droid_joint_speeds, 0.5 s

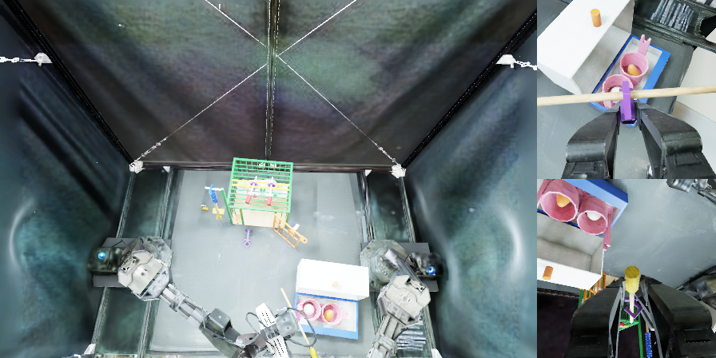R joints 52 27 -47 -25 117 -74, -293 -137 289, 37 19 -91, -46 89 0, 13. L joints -33 26 -26 45 63 -73, -203 -84 244, 29 -72 -63, -90 -43 8, 12. Camera -216 10 1234, 44 -1 -90, 1 -100 2

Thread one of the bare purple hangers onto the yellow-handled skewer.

[0.00, 0.00, 0.00, 0.00, 0.00, 0.00, 1.00, -0.03, 0.15, -0.26, -0.02, 0.10, 0.05, 1.00]
